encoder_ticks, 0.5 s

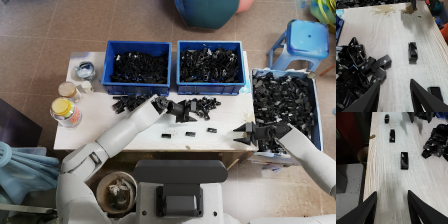R joints -18 -69 53 92 -37 15 52, 439 -286 59, 8 86 -50, 100 -10 0, 43. L joints 35 28 -60 -84 15 14 51, 533 -94 71, -6 -81 -58, -99 10 -4, 42. Camera 59 13 1268, 38 2 -92, 1 -100 -2
1844,1258,2655,3094,1622,2216,2636,43,2452,2371,1360,1098,2222,2207,2627,42

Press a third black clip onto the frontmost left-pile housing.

1846,1258,2655,3096,1621,2217,2637,44,2452,2369,1362,1102,2231,2191,2633,42
